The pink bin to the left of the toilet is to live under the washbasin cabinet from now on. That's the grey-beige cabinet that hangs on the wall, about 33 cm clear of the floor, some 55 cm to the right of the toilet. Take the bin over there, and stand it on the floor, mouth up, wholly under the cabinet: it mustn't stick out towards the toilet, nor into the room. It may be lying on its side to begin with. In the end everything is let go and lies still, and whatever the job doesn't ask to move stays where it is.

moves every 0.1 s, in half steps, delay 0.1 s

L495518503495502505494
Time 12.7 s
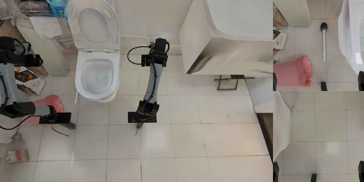C567 R539707386498587548600500504098 L361707377497587549600500506098

L491538504490504508494
L480586508478510520491
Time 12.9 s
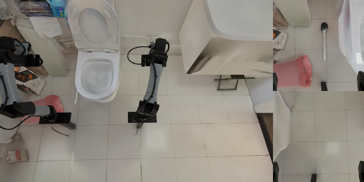C567 R539707386498587548600500504098 L361708377497588548600500506094

L473622513468518530494
L464648517461524541491
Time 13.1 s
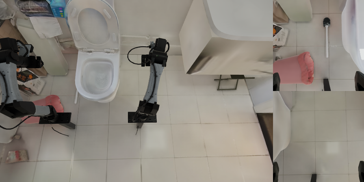C567 R539707386498587548600500504098 L360715377494591542600504504089

L455656524460526547493
L449658523462528550490
